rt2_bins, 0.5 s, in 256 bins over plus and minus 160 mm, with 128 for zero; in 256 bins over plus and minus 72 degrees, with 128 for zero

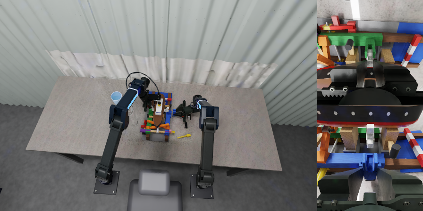R 456 -118 69, -2 85 -52, 99 -4 -10, 24. L 468 52 134, -10 -34 -93, 99 -2 -10, 12. Camera -82 -27 1173, 47 2 -88, 4 -100 0

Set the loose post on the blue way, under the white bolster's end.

0 128 128 128 128 128 128 255 128 128 128 128 128 128 255
